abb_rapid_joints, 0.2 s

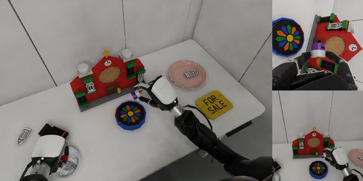R joints -6 -12 22 -11 -66 5 -8, 492 -75 162, 68 48 -56, 53 21 82, 34, tips -9 122 177, -7 178 178, -9 118 108, -35 125 113, -59 129 105. L joints -18 61 -34 -27 33 16 -38, 407 269 84, 0 -1 -100, 86 -52 1, 17, tips 7 130 179, 7 170 177, 12 122 112, 39 125 116, 64 129 106. Camera 92 140 789, 53 -28 -80, -46 -89 0
T_ROB_R: MoveAbsJ [-6.5,-11.9,21.9,-10.9,-66.2,5.2,-8.3], vmax, fine, tool0;
T_ROB_R: g_MoveTo 33.6;
T_ROB_R: Set_thumb [-8.7,122.0,177.4];
T_ROB_R: Set_index [-6.8,177.8,177.9];
T_ROB_R: Set_middle [-8.8,118.3,108.1];
T_ROB_R: Set_ring [-34.5,125.3,113.0];
T_ROB_R: Set_little [-58.8,128.8,105.5];
T_ROB_L: MoveAbsJ [-18.4,60.9,-33.8,-27.4,33.1,16.5,-37.8], vmax, fine, tool0;
T_ROB_L: g_MoveTo 16.8;
T_ROB_L: Set_thumb [7.0,130.2,178.6];
T_ROB_L: Set_index [7.0,169.5,176.9];
T_ROB_L: Set_middle [11.8,121.5,112.0];
T_ROB_L: Set_ring [39.0,125.1,115.5];
T_ROB_L: Set_little [64.0,129.0,105.7];

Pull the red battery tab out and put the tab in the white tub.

T_ROB_R: g_MoveTo 13.0;
T_ROB_R: Set_thumb [-8.8,121.8,177.4];
T_ROB_R: Set_index [-6.8,177.6,177.8];
T_ROB_L: MoveAbsJ [-18.2,60.7,-33.8,-27.4,33.3,16.4,-38.0], vmax, fine, tool0;
T_ROB_L: g_MoveTo 0.0;
T_ROB_L: Set_thumb [7.0,130.0,178.7];
T_ROB_L: Set_index [7.0,169.0,176.8];
